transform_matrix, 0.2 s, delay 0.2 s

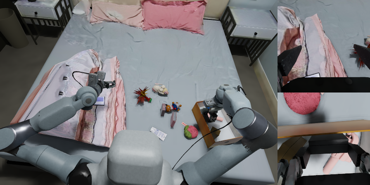R 449 -441 80, 1 0 -100, 96 27 1, 70. L 551 226 286, 82 -8 -57, -11 -99 -1, 101. Camera -95 -9 1115, 56 3 -83, 8 -100 2
right matrix: -0.267 0.964 0.008 0.449 0.964 0.267 -0.001 -0.441 -0.003 0.008 -1.000 0.080; gripper: 0.070
left matrix: 0.562 -0.109 0.820 0.551 -0.068 -0.994 -0.085 0.226 0.825 -0.008 -0.566 0.286; gripper: 0.101

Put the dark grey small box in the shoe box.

right matrix: -0.267 0.964 0.008 0.448 0.964 0.267 0.000 -0.441 -0.002 0.007 -1.000 0.069; gripper: 0.028
